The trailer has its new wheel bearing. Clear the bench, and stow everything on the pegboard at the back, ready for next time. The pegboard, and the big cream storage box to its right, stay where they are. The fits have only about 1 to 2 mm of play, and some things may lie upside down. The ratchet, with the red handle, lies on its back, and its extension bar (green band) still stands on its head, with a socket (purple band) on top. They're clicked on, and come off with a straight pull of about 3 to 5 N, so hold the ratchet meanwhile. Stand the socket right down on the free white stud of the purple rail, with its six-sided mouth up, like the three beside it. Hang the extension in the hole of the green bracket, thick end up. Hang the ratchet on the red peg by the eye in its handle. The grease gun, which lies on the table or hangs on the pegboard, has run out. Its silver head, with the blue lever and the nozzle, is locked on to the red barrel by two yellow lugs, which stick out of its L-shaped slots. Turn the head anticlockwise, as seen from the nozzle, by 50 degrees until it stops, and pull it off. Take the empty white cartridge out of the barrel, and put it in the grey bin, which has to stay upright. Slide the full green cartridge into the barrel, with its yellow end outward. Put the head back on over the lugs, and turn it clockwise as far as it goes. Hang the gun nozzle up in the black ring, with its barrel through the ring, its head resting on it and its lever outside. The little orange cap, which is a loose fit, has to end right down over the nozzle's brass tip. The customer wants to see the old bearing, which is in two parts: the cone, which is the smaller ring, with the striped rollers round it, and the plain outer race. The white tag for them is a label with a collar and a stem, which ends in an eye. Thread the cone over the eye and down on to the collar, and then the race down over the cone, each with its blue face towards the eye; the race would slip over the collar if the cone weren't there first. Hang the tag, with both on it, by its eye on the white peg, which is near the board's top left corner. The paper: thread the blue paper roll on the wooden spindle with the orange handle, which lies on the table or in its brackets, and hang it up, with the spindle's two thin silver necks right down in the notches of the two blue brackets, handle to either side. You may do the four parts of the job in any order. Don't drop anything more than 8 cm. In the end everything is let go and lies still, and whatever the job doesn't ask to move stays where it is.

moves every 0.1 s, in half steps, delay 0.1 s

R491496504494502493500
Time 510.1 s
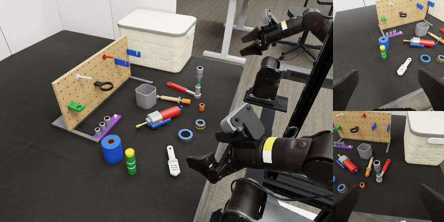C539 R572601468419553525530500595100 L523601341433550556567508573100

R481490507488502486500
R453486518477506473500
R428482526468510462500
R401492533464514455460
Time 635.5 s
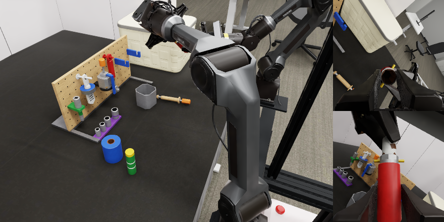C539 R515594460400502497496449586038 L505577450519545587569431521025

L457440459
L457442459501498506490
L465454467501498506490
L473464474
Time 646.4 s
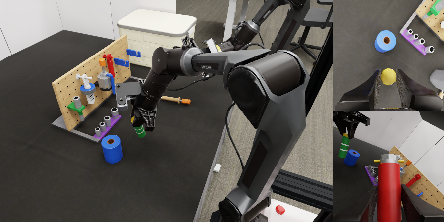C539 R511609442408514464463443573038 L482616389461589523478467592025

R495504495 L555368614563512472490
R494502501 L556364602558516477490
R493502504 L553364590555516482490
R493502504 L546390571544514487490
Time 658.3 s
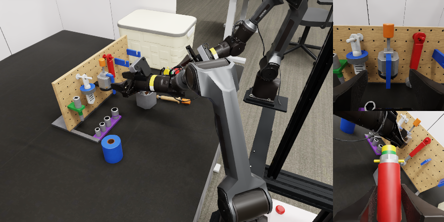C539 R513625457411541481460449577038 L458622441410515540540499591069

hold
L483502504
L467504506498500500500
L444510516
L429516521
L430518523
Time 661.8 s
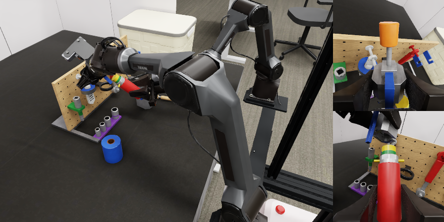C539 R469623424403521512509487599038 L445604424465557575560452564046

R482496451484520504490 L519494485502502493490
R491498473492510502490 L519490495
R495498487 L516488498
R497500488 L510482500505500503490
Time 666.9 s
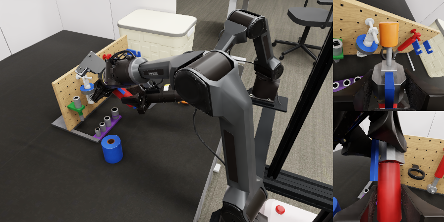C539 R466623419404520519518494598038 L455611422467556576558449563046

hold
R499498502496496501490 L500504498501502498490
R497496505490490500490 L500506498
R497498505480480503490 L501506498507510496490
R500498502472470503490 L504506501511516495490
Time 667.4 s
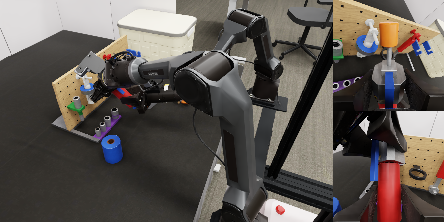C539 R466623418403520514514498599038 L455611422467555577559449562046

R502498500467464502490 L507504504517524494490
R502500501465462500490 L512506505521528493490
R504500501465464500490 L512506505525532494490
R504498501467466502490 L512502505530534495490
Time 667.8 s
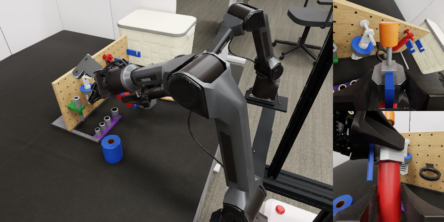C539 R465623418402519490494517598038 L455611422477547585565442549046

R506498501475474500490 L512500505526530496490
R505496503480482501490 L512496505522524497490
R503492505488490501490 L510492506514516499490
R502490508492496502490 L507492504510510498490
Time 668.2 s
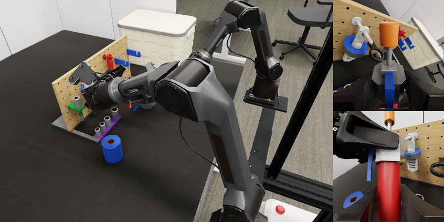C539 R466623417405518475481529594038 L455612422488538591569437536046

R502490510 L507494504508508498490
R502492510 L507494504505508497490
R502492510 L510494506505508497490
R502492510 L507494504505506497490
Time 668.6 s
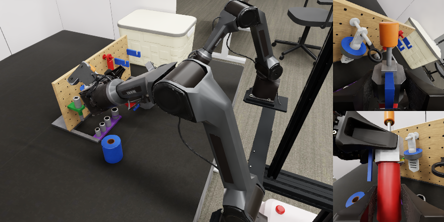C539 R466623417405517475481529594038 L455611422490537592570437533046

R502494508 L505498503
R501496506
R501498504
R499498502
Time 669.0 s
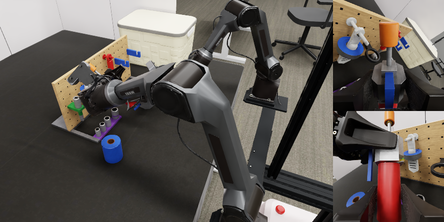C539 R466623418405517475481529594038 L456611422491536593570435531046

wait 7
R499498502498498500490
hold
hold
hold
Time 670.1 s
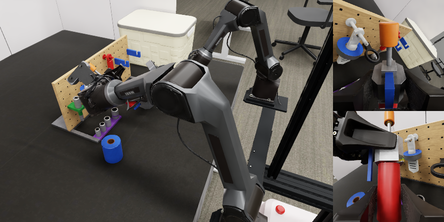C539 R466622418405517474480530593038 L456611423491535593570436531046

hold
R500500500 L502500500502502500490
R500500500498498500490
R500500500496498501490
R500500500494496501490 L502500500502504500490
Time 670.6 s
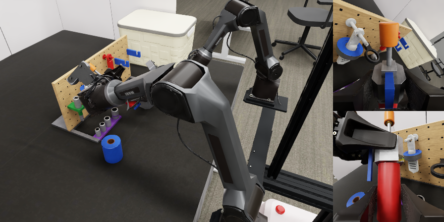C539 R466622418405517474479529593038 L456611423491535593570435531046

R500500498494498499490
L504500501
R501498496494500501490 L506498499
R501498496494500501490 L506498499
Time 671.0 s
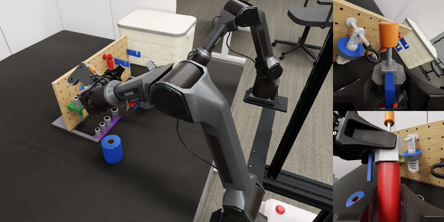C539 R466623418405517473478529593038 L456611423491535593570435531046

R501498496494500501490 L504496499
R501496498 L504498501
L504498501
L504498501
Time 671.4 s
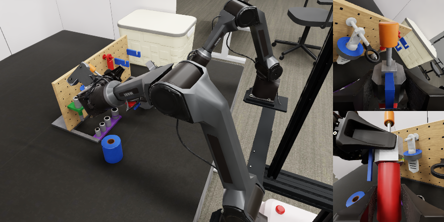C539 R466623418405516473478529593038 L456611423492535593570435530046

L504498501
L502498501
hold
R498498500496500499523
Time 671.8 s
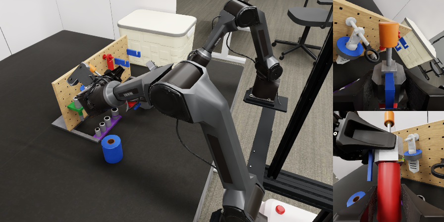C539 R466623418405516472478530593038 L456611423492534594570435530046

R498498500498500499523
R500500500500500500518
R501512498516498498500 L489500498498494500490
R503516495518496498500 L485502498498492500490
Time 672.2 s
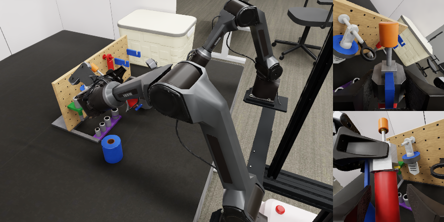C539 R466620419404512473480539590059 L458611423496533594571435526046

R503516495518496498500 L487502499498492499490
R503516497514498497500 L487500499500492498490
R518510500510498498500 L492500500
R532504505506498499500
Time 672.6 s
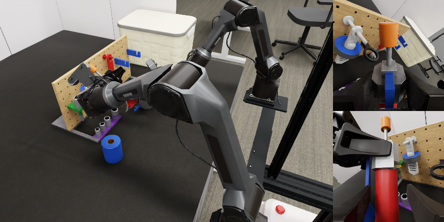C539 R466621419405514473479533592059 L456611422493534594571436529046

R561500514
R583498521
R579496520
R562496518
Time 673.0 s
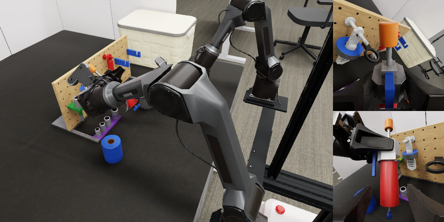C539 R478619421405515472478532592059 L456611422493534594570435529046

R535512518502502489500 L495482505494496510490
R517528520503502479500 L491464513490492517490
R515560529504504458500 L471418526487480538490
R519586536506506439500 L453376536489470556490
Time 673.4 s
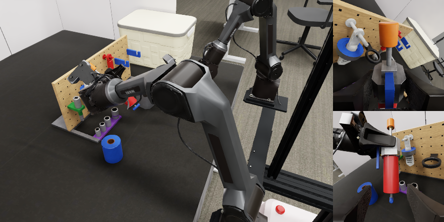C539 R482622423407523472480532593059 L455609424487538591573441535046

R535596549507510426482 L441348545496460569490
R547594556510514421482 L436338549503452571490
R567586564512516421492 L440362550502444567490
R581576569512518421500 L446388550499440564490
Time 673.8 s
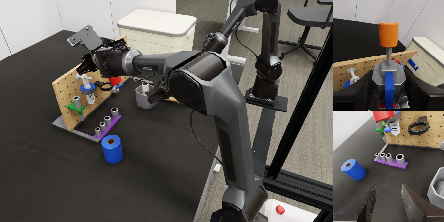C539 R488636430423560479498530595042 L446586435455528585579469553046

R597562575512522421500 L460440545492434551490
R608548579512524421500 L469488541485432541490
R621532582514526422500 L485538532480434529490
R629518582516526424500 L496560524481438523490
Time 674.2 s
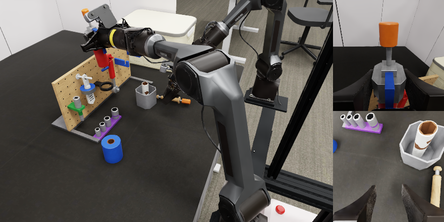C539 R507644443458591493521517596042 L443586446422519559559490580046

R620504571514524433500 L501554512486454520490
R608496564515524443500 L499536502492468518490
R579494546511518460500 L494514493498482515490
R556496534508514473500 L487500489500488516490
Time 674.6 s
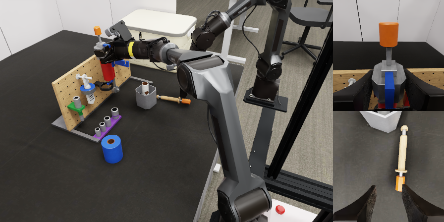C539 R522643451484599502532503595042 L446598449414521546547496588046

R530500521504510484500 L485490489499492515490
R515502513502508491500 L487494489497494513490
R509504510501506496500 L487494491497496513490
R506504509501506496500 L490492492497498511490
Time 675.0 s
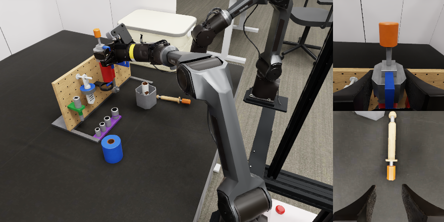C539 R525642452489599504534501594042 L445598448412518545545495589046

R506504509501506496500 L490492492495498512490
R506504509501506496500 L490492492494498510490
R504504507 L490492492494496510490
R503504505 L490492492494496510490
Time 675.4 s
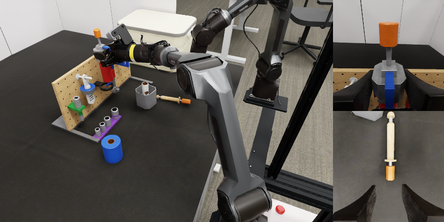C539 R525642453489599504536500593042 L445598448412517545545496589046

R503504503 L490492494496498509490
R502504501 L492492494498498507490
L495494497
L497494495
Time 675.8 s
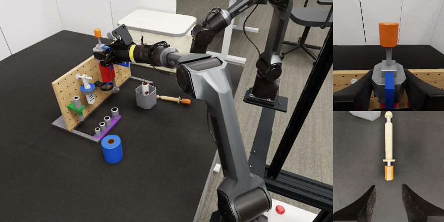C539 R525642453489599504536500593042 L445598448412515545545499589046

L497496495
L497496497
L498496499
L498496499
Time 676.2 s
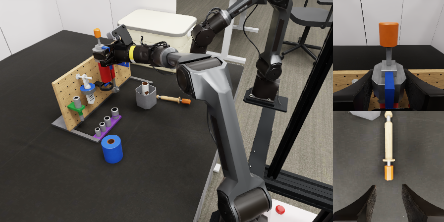C539 R525642453490599504536500593042 L444598447412515544545499590046

L500494500
L500496500
L500496502
L500496500
L502496501
L500496502
hold
L500496500
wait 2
L498502499
L498504499
L495514497498500500490
L491522496
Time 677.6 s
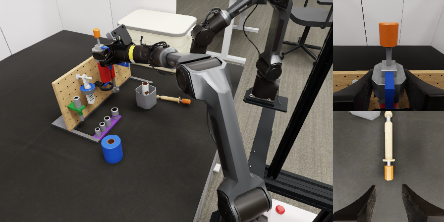C539 R525642453490599504536500593042 L444597447411514544544499590046

L493528498
L495534497
L498532499
L500524498
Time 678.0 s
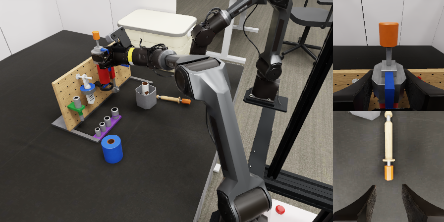C539 R525642453490599504536500593042 L443600447411514544545499590046

L498516499
L497512497
L497510497
L499510496
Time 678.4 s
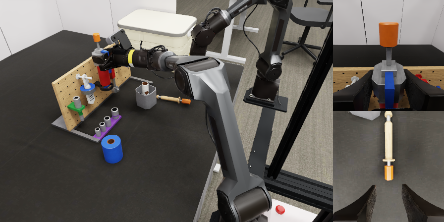C539 R525642453490599504536500593042 L443601447412515544545499589046

L499510496
L500508498
L500506498
hold
hold
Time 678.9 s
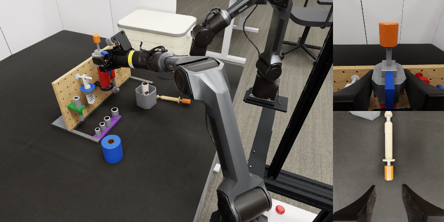C539 R525642453490599504536500593042 L443602447412515544545500590046

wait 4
L500502502
L502506501
L504508501
L505512503
L505514503
